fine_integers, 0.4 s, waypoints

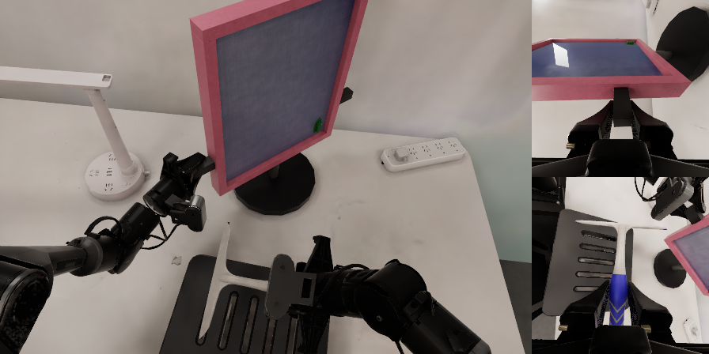R 212 -46 217, 27 44 -86, 96 -7 26, 28. L 457 158 200, 90 -43 -6, -6 2 -100, 23. Camera 9 -3 805, 58 3 -81, 11 -99 4
21177,-4580,21702,-20647,-20537,-7808,2840,45725,15803,20015,-10064,15877,-14962,2304

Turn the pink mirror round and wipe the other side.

19235,-735,20004,-16467,-22341,-5071,0,45709,15792,20014,-10028,15761,-15078,2228
